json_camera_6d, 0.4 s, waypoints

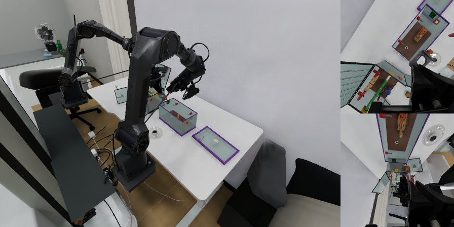R 11 -121 814, -43 28 86, -71 48 -51, 9. L -60 -133 915, 34 77 54, -18 61 -77, 10. Camera 653, 0 -79 -61
{"right": {"position": [0.011, -0.121, 0.814], "rotation": [0.559, 0.829, 0.009, -0.709, 0.483, -0.513], "gripper": 0.009}, "left": {"position": [-0.060, -0.133, 0.915], "rotation": [0.924, -0.167, -0.344, -0.175, 0.614, -0.770], "gripper": 0.010}}

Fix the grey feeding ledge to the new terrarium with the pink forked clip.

{"right": {"position": [-0.112, -0.188, 0.915], "rotation": [0.558, 0.830, 0.025, -0.703, 0.488, -0.518], "gripper": 0.000}, "left": {"position": [-0.184, -0.190, 1.017], "rotation": [0.896, -0.265, -0.356, -0.154, 0.565, -0.810], "gripper": 0.000}}
